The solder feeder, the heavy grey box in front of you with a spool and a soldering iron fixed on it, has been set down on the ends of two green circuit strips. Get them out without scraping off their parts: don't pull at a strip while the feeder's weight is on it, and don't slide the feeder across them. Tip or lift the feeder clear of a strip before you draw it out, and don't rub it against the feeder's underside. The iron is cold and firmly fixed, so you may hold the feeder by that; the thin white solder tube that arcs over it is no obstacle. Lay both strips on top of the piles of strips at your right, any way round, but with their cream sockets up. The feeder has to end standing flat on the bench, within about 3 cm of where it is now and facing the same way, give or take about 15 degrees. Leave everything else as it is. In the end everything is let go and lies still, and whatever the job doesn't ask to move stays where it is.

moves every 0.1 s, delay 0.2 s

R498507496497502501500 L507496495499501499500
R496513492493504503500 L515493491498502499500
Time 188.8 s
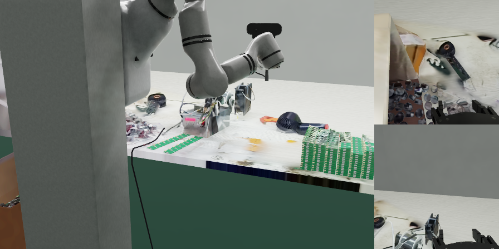C517 R560553603513526596599499486064e505546498 L431584657528583549586502448065e385545579

R492525484487508505500e492497484 L530485483496504498500
R490534478482510506500e491496483 L540480476495506497500e504490524
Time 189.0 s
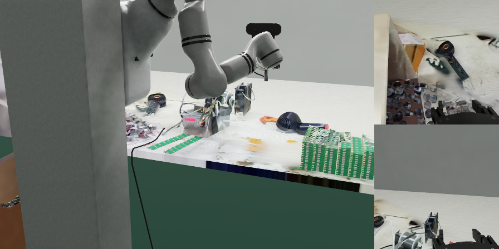C517 R559556602515531594599501483064e504546497 L433583655528583548585501448065e387544580

R492539472479511505500 L548476473495507496500e505487528
R492540472478512505500 L544476474495507498500
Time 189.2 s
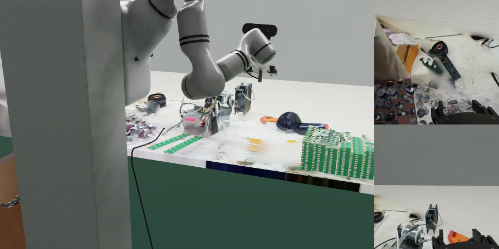C517 R556563598520543588597505476064e502546495 L442580650533584543584495445065e388543584

R486539474478512507500e495503508 L547476473495507497500
R485536475479512507500e502502509 L549477470494508496500
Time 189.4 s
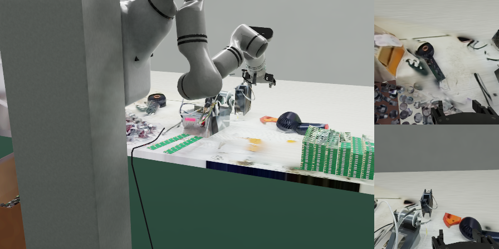C517 R555571592525558578594504466064e500546495 L450575645535586538581492442065e392540589

R484533474479511505500 L548481469493508496500e520483521
R480531474479512507500 L549483469494507496500e517481521
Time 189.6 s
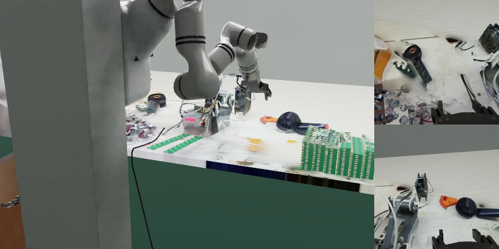C517 R551579586528571565590505457064e499547498 L460570639539586532578488439065e397538592

R471527475481509509500e507503518 L547485471496507497500
R467525474483505509500e510501509 L549487469496506497500
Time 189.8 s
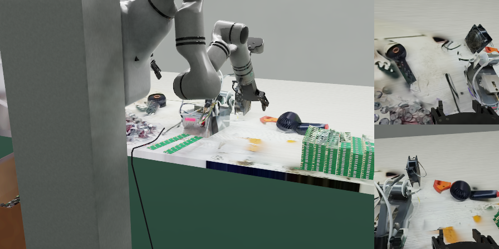C517 R547586580529581550585502448064e499548501 L470567632543586526575481436065e402534596

R466523470483503508500 L551491464495506497500
R461522470484503510500 L552494464495506498500e526484505
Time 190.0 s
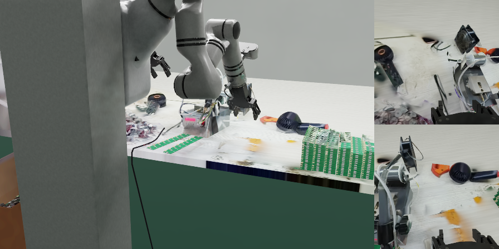C517 R540592575525589539583502444064e500548505 L479565626546586521572478434065e407532597

R453518472485503512500e503500507 L551497464496506498500e523482506
R451516470485503511500e507500505 L550497466497506497500
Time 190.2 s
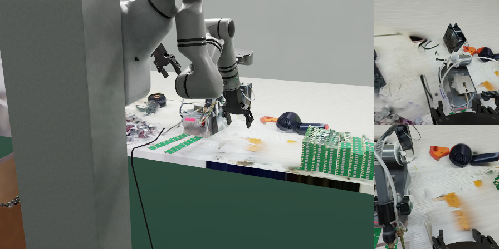C517 R532596569519594528582501442064e501548506 L490564618548586516570474433065e413529597

R454515471485501509500 L547498467496505497500
R457514472485502509500 L546499466496505497500
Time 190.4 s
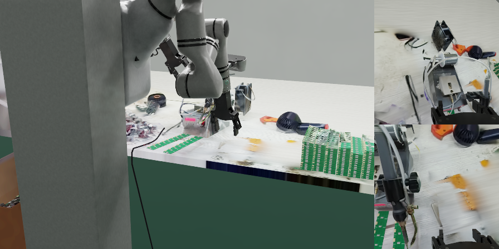C517 R521600563511598517580502439064e501548507 L499564612550586512567471431065e418526597

R466510481490502508500e505500504 L534498475497504498500e515484503
R477506487493500505500 L524498481498503499500e508483509
